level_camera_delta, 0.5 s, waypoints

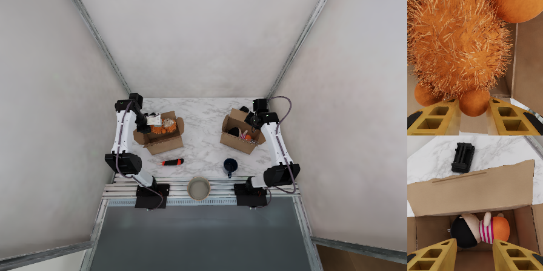R 298 733 511, 10 84 53, 85 20 -48, 34. L -315 736 459, 6 99 14, 22 13 -97, 21. Camera 984, 1 87 49, 100 -1 0

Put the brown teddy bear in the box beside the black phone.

R501500500500500500501 L492513503498501501479
